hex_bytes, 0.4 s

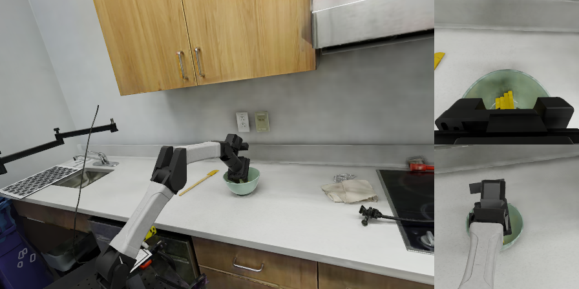R 35 514 920, 34 78 52, 89 -8 -46, 37. Camera 558, -5 32 95, 99 16 0

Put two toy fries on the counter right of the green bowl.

7C67E586D8207ED807813
